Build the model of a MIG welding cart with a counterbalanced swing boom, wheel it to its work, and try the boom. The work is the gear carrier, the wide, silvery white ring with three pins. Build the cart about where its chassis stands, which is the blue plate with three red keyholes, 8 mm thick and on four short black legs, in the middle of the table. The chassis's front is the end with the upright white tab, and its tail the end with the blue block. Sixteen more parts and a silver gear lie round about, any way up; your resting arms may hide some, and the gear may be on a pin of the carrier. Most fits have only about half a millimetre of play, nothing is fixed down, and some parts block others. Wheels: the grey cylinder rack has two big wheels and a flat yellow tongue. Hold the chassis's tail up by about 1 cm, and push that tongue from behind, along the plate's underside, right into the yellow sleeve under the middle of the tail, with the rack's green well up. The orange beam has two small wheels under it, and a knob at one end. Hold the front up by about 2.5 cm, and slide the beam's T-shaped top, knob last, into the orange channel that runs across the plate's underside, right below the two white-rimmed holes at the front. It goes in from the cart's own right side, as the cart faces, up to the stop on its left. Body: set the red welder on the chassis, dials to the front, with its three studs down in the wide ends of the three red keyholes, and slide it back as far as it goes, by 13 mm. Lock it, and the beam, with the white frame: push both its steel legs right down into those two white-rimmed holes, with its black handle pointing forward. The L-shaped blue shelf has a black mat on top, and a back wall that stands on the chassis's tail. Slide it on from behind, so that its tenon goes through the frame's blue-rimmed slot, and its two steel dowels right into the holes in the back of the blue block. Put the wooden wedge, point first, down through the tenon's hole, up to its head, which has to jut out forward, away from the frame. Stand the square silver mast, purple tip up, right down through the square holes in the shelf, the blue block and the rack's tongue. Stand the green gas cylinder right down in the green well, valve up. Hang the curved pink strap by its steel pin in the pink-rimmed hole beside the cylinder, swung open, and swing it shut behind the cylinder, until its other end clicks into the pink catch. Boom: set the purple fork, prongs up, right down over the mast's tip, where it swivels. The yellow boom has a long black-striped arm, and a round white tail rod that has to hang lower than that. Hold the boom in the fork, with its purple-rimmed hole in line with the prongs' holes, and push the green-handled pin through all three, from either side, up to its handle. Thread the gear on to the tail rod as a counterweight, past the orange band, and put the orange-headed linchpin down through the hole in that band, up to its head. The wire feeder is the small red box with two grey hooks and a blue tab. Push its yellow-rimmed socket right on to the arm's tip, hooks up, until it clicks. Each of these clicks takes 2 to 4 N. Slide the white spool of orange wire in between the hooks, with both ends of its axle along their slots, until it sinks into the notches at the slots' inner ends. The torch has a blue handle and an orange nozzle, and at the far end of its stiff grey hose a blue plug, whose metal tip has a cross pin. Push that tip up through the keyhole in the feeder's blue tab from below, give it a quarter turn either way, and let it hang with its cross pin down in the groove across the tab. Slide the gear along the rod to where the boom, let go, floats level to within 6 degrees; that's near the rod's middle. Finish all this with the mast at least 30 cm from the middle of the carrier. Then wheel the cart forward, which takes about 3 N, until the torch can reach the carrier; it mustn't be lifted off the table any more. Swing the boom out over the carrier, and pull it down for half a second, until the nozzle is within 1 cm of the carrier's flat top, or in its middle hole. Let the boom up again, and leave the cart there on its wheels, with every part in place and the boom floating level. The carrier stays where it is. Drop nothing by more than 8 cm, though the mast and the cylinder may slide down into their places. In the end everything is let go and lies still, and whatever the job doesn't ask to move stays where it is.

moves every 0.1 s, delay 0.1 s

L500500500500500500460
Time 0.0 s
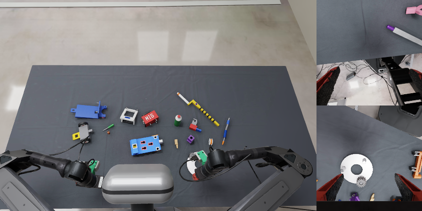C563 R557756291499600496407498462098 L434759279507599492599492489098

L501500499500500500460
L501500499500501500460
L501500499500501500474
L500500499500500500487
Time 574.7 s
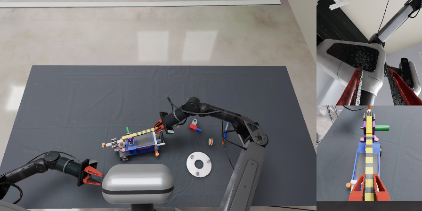C563 R498747343433571481472499596014 L445731280593489464521435573034

L499501486511505502500
L499501484512506502500
L499501490508504501500
L498502490508504502500
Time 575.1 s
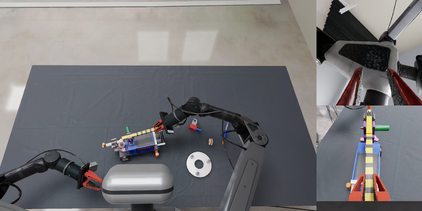C563 R498747343433571481472499596014 L446732275590496457527426562034

L498504488511505502500
L498504487512506502500
L498505488513506502500
L497506487514506503500
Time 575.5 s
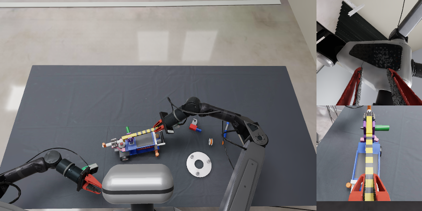C563 R498747343433571481472499596014 L445734270586505450533419549034

L497505489511505502500
L497507491512506502500
L496510490515507503500
L497506493512506502500
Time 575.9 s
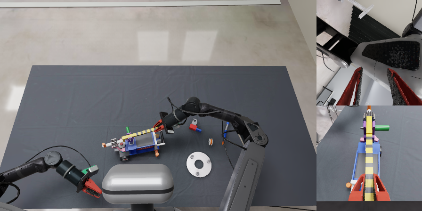C563 R498747343433571481472499596014 L445737266582518445539413531034

L497507494512506501500
L496511494515507502500
L497507495511505502500
L497507496512506502500
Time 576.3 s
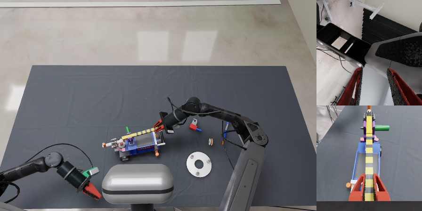C563 R498747343433571481472499596014 L443741264576530442544411512034

L496512497516508502500
L496513498518509502500
L496514500518509502500
L496514502518509502500
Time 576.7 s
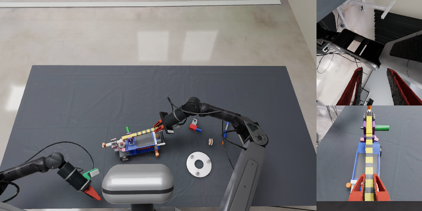C563 R498747343433571481472499596014 L442745263570542443546412492034

L496513504518509502500
L498507502511506501500
L498506504510506501500
L497510507514507502500
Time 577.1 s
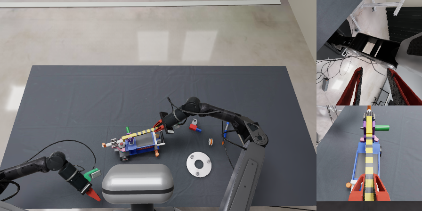C563 R498747343433571481472499596014 L440751264562557446547418467034

L498507505511506502500
L499507505511506501500
L498509509514507501500
L499507507511506501500
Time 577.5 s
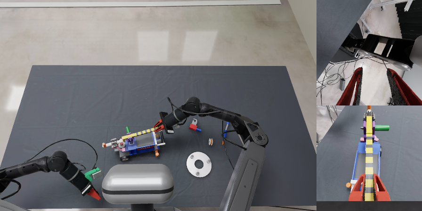C563 R498747343433571481472499596014 L439754266556567452545426450034

L499506508511506501500
L499507511514507501500
L499505509512506501500
L500505510511506501500
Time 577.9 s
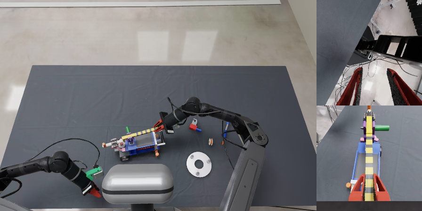C563 R498747343433571481472499596014 L439757270551576459541437435034

L500506512513507501500
L501505511512506501500
L501504511511506501500
L501504513512507501500
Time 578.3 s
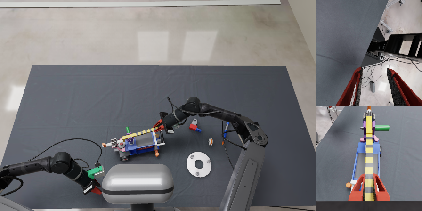C563 R498747343433571481472499596014 L439760275547582468537449422034

L502503513512507501500
L503502513512506501500
L503502514512506501500
L503502514512507501500
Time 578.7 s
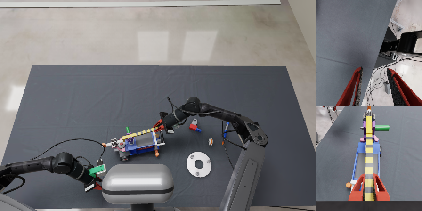C563 R498747343433571481472499596014 L439761280544587478530463412034

L504501514512507500500
L505500514512507500500
L506500515512506500500
L504499509507504500500
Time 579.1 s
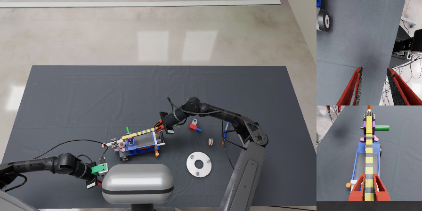C563 R498747343433571481472499596014 L441762286542590490523479405034

L504499509507504500500
L505498512510505500500
L506498514511506500500
L505498510508505500500
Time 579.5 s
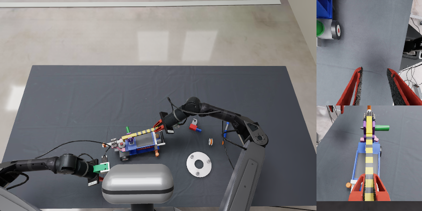C563 R498747343433571481472499596014 L442762291541591498517490402034

L505498510508504500500
L507497511510505500500
L508497513511506500500
L507497510508505500500
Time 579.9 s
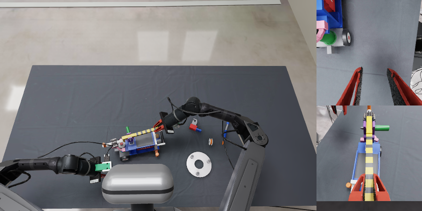C563 R498747343433571481472499596014 L444761295541591507511503401034

L507497509508504500500
L508496511509505500500
L509495511510505500500
L508495511509505500500
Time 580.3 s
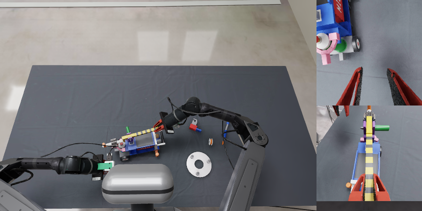C563 R498747343433571481472499596014 L447760300542590515505515401034

L509495509508505499500
L510495511509505499500
L511494510510505499500
L511494509509505499500
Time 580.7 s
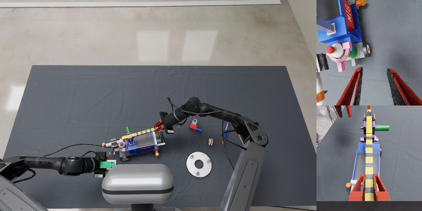C563 R498747343433571481472499596014 L450758304543587523500525403034

L510494508508505499500
L511494509509504499500
L512494508509504499500
L512494507508505499500
